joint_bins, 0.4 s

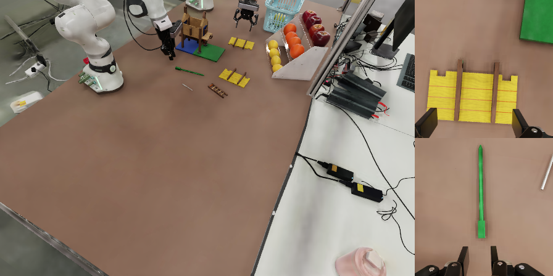R joints -7 -52 91 -164 79 143 3, 201 -234 80, 26 4 -96, 20 -98 1, 28. L joints -6 13 -25 -138 -10 155 56, 438 240 98, 1 -21 -98, -97 -22 4, 89. Camera 861 -1141 862, -23 53 -82, 88 47 6

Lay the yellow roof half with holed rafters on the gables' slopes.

127 126 129 128 129 127 128 80 130 133 129 126 131 136 132 255
